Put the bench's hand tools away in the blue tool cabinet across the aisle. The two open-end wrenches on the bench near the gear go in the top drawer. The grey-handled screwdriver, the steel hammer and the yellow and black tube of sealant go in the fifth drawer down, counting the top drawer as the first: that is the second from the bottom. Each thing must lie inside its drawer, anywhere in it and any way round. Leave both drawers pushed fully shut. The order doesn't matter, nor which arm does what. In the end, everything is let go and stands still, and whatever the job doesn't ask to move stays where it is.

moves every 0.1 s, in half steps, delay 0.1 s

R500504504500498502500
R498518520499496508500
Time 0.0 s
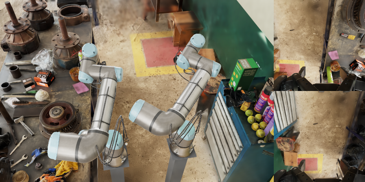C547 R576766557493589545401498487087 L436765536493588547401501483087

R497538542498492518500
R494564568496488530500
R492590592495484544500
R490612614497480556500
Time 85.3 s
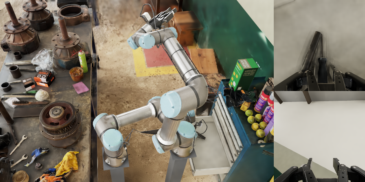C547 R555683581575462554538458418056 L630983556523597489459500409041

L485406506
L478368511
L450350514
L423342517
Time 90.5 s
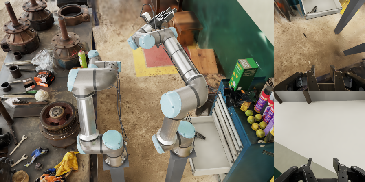C547 R555683581575462554538458418056 L445844580527596492480497402041

L359406517500494498500
L346398519500494500500
L379422515
L375420515
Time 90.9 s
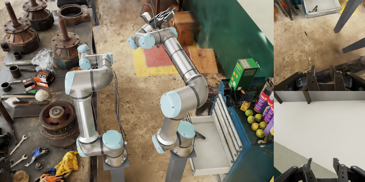C547 R555683581575462554538458418056 L428833583528596492483497402041

L371416514500496500500
L359410517500494500500
L349402517500494500500
L381424513
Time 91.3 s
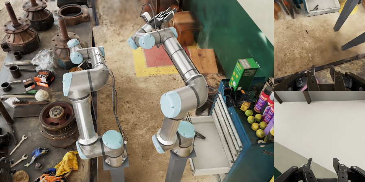C547 R555683581575462554538458418056 L413823585528596493484497401041

L400436510
L418446508
L443462507
L461474505
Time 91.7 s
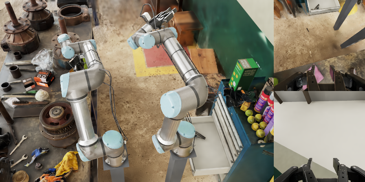C547 R555683581575462554538458418056 L401816586528596493486497401041

L477486503
L488494500
L494496501
hold
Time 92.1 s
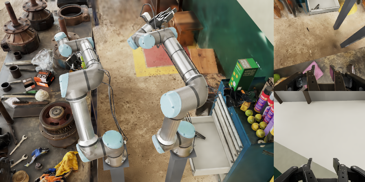C547 R555683581575462554538458418056 L398814586528596493486497401041

hold
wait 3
L482522484500498498500
L433572441500496496500
L375640373501492494500
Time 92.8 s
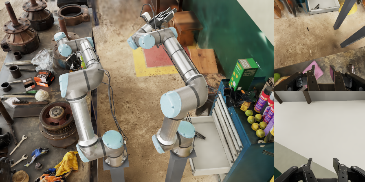C547 R555683581575462554538458418056 L397815585528596493486497401041

L384630381501492494500
L355676321501490492500
L393636356501492494500
L385664308503490492500
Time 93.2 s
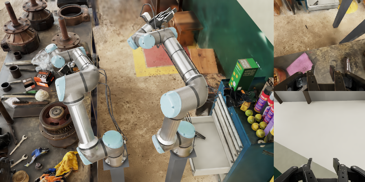C547 R555683581575462554538458418056 L379835567531595495490498401041

L418624351503494494500
L421636325503492494500
L441616343503494494500
L459588380502496496500
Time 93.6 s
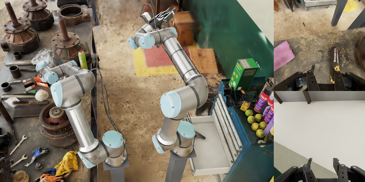C547 R555683581575462554538458418056 L369850547533594497493499400041

L476558418
L488532454
L495516475
L500508488
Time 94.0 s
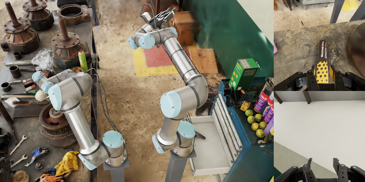C547 R555683581575462554538458418056 L367855540534594498494500400041

L501504494
hold
hold
hold
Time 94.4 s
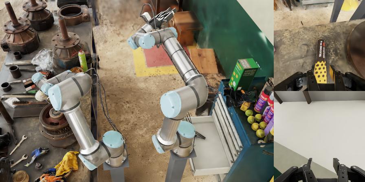C547 R555683581575462554538458418056 L367856539534594498494500400041

hold
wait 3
L504502502500500500517
L508508503500500500517
L512514501500500500517
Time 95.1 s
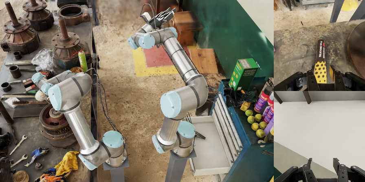C547 R555683581575462554538458418056 L367856539534594498494500400042

L516520500500500500517
L518522500
L518524500
L518524500
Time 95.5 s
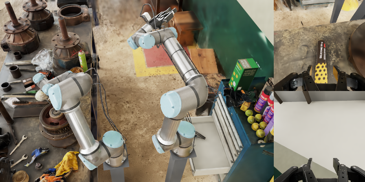C547 R555683581575462554538458418056 L369858539534594498494500400058

L518524498
L518526498
L518524498
L514520498
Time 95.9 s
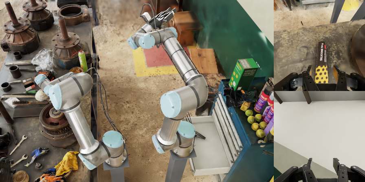C547 R555683581575462554538458418056 L371860539534594498494500400058

L514520498
L512518498
L512518498
L512518498
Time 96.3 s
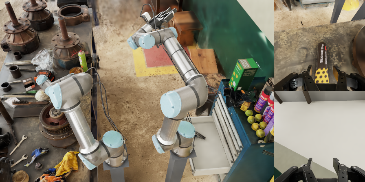C547 R555683581575462554538458418056 L373862539534594498494500400058

L512518498
L510516497
L510514497
L508514497
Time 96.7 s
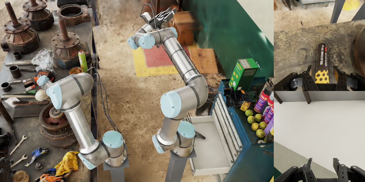C547 R555683581575462554538458418056 L374864539534594498494500400058

L508514497
L508512499
L508512499
L506512499
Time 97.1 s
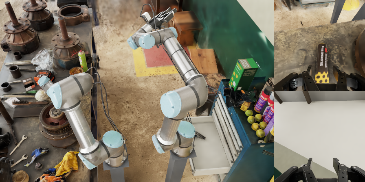C547 R555683581575462554538458418056 L375865539534594498494500400058

L506512499
L504510499
L504510497
L506510497
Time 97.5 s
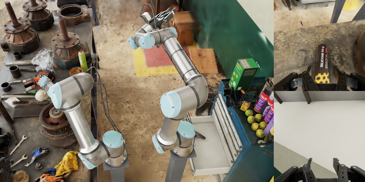C547 R555683581575462554538458418056 L375865539534594498494500400058

L506510497
L506510497
L506510499
L506510499
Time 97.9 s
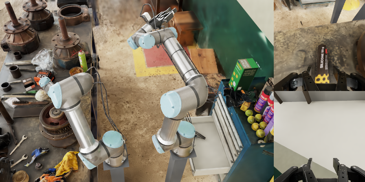C547 R555683581575462554538458418056 L376866539534594498494500400058

L506510499
L504508499
L504506499
L502506498
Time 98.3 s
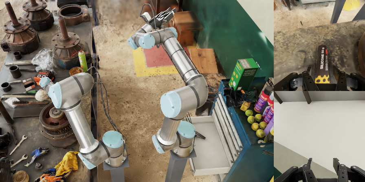C547 R555683581575462554538458418056 L376867539534594498494500400058

L502504498
L500504498
hold
hold
hold
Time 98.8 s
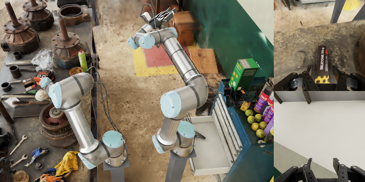C547 R555683581575462554538458418056 L377867539534594498494500400058

hold
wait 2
L500500500500502500460
L500500500500502500460
L500500500500502500460
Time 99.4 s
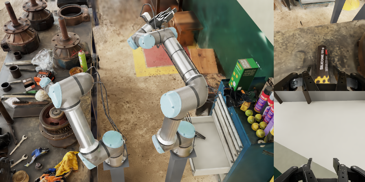C547 R555683581575462554538458418056 L377867539534594498493500400051

hold
L500498500500500500460
L500498502500500500467
L500498502500500500467
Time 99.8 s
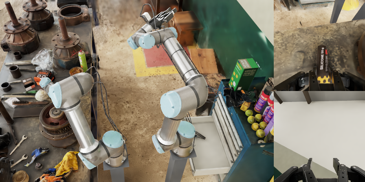C547 R555683581575462554538458418056 L377867539534594497493500400033

L500498502500500500467
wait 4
L509482509
L516462520
L534432547
L550406569
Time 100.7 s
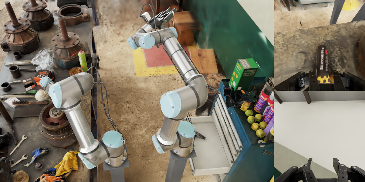C547 R555683581575462554538458418056 L378865540534594497493500400033

L567394593500504502490
L577390608
L586390620500508502490
L569418593500506502490
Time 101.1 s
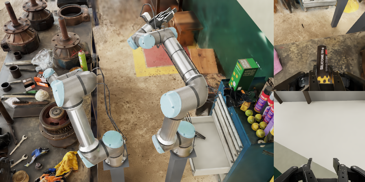C547 R555683581575462554538458418056 L386853552534594496492499400033

L570418598502506502490
L574418600502506502490
L581410611502508502490
L588402620500508504490
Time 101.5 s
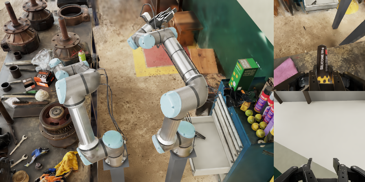C547 R555683581575462554538458418056 L394843564533594496489499401033

L569422595500506502490
L570420598500506502490
L570422598500506502490
L577416606500508502490
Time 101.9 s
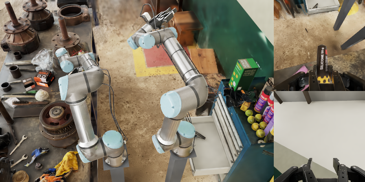C547 R555683581575462554538458418056 L403832576531595495486499401033

L572422600500506502490
L564432587500506502490
L545452560
L528470538
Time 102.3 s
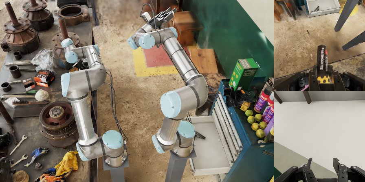C547 R555683581575462554538458418056 L411823588530595494483499401033

L516484520
L507494511
L503498504
hold
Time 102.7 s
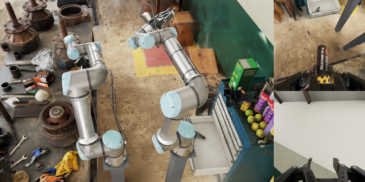C547 R555683581575462554538458418056 L413821590530595494483499402033

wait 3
L509506509
L536524535500502502490
L582552573500506502490
L641586616502508502490
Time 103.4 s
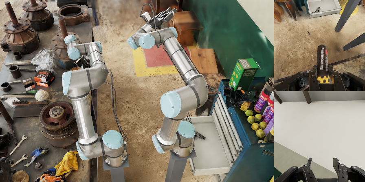C547 R555683581575462554538458418056 L416823593530595493482499402033

L710624653502512502490
L683606628502510502490
L744636642502514502490
L691604601502510502490
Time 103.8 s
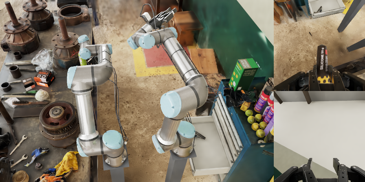C547 R555683581575462554538458418056 L437836609528596492478499402033

L764640612502514502490
L708608581502510500490
L794652583502514500490
L734620560502510500490
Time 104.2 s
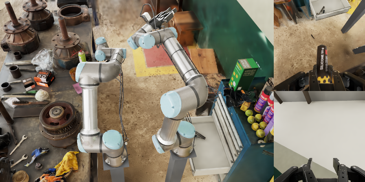C547 R555683581575462554538458418056 L465851621527596492473499404033

L678590541500508500490
L756630532500512500490
L703604519500510500490
L818662504502514498490
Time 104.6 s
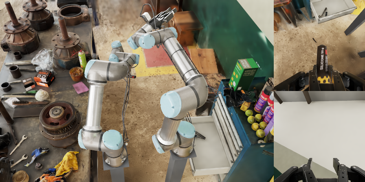C547 R555683581575462554538458418056 L492865627527596491469499405033

L757632494502512498490
L699600491502508498490
L773642458500512498490
L714612462500510498490
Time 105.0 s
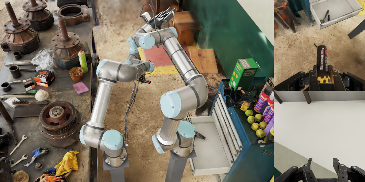C547 R555683581575462554538458418056 L522880626527596490465500406033

L817670415500514498490
L753638425500512498490
L691606437500508498490
L750644388500512498490
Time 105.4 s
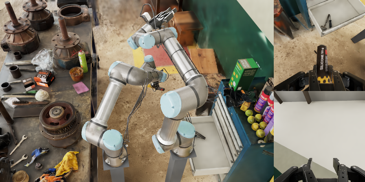C547 R555683581575462554538458418056 L554897619527596489460500408033

L693612407500510498490
L772664341499514496490
L714630368498512498490
L660598395498508498490
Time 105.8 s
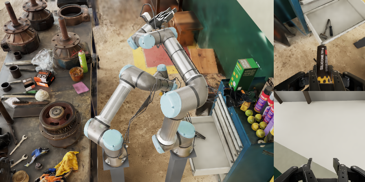C547 R555683581575462554538458418056 L581913605527596487456501410033

L697630343498510498490
L649600376498508498490
L697642309499512496490
L652612346499510496490
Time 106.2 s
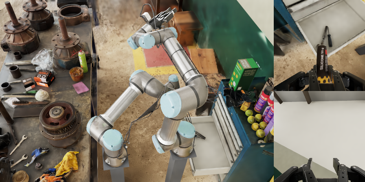C547 R555683581575462554538458418056 L601927590527595486452500412033

L673638296497512496490
L627606341498510498490
L635622309496510498490
L628624296496510498490
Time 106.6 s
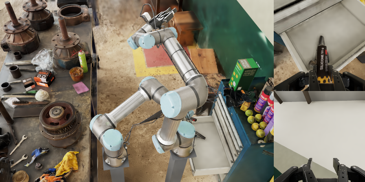C547 R555683581575462554538458418056 L620941568528595484448500414033

L597598337496508498490
L584590345496508498490
L559568380498506498490
L540546418
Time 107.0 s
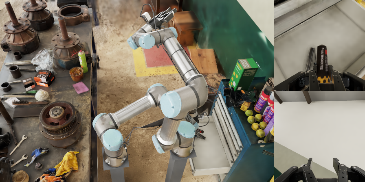C547 R555683581575462554538458418056 L632954548528594481445500416033

L525528449
L513516473
L506508487
L503504494
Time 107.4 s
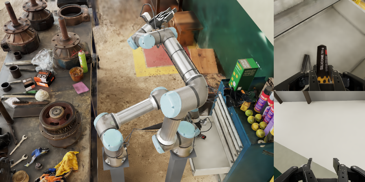C547 R555683581575462554538458418056 L635957542528594481444500417033

hold
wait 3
L500506500
L500514500
L500520500
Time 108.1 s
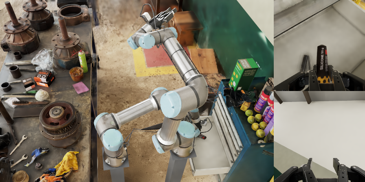C547 R555683581575462554538458418056 L635958542528594481444500417033

L500526500
L500528500
L500530500
L500530500
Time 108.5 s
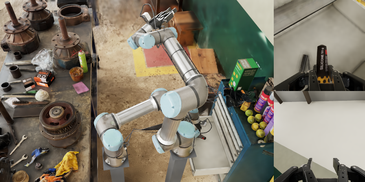C547 R555683581575462554538458418056 L635961541528594481444500417033

L500532500
L500532500
L500532502
L500530502
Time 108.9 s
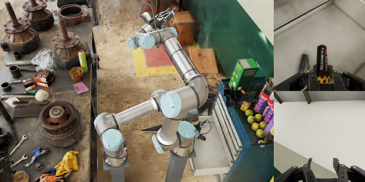C547 R555683581575462554538458418056 L635965541528594481444500417033

L500530502
L500530502
L500530500
L500530500
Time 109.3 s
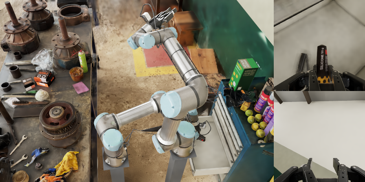C547 R555683581575462554538458418056 L635968541528594481444500417033

L500532500
L500532502
L500532502
L500530502
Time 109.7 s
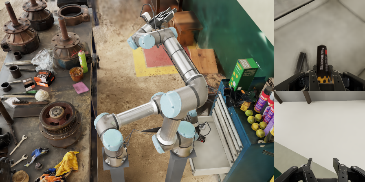C547 R555683581575462554538458418056 L635972541528594481444500417033

L500530500
L500524500
L500522500
L500522500
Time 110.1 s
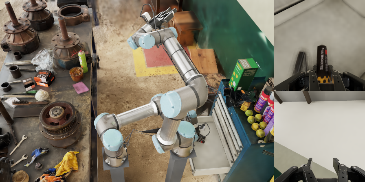C547 R555683581575462554538458418056 L635975542528594481444500417033

L500520500
L500520500
L500518500
L500516500
